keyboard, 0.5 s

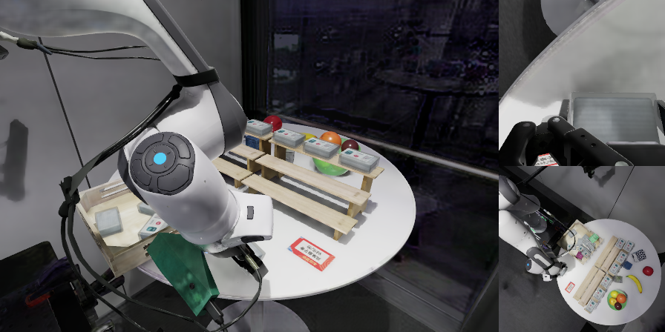R -21 430 400, 19 88 44, -67 -21 72, 77. Camera 453, -1 49 87, 100 1 0

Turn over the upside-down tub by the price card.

> d3 r1 w3 i5 q6 l11 x39
